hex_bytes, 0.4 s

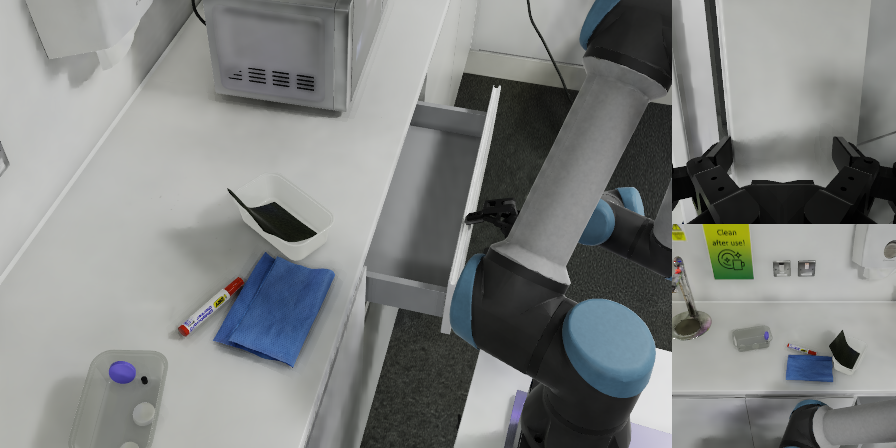R 274 1140 1055, -84 50 23, 48 87 -14, 85. Camera 1041, 0 72 69, 100 0 0

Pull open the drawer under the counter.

7FF81C7CE800800800001
